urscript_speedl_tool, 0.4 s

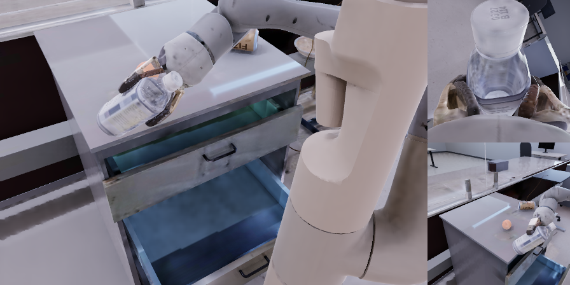R -139 395 530, -69 39 -61, -61 -77 20, 63. Camera 511, 0 68 74, 100 0 0

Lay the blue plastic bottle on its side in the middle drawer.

speedl(in_tool([0.012, -0.266, 0.034, 0.40, -0.04, -1.03]), a=5)
rq_move(174)
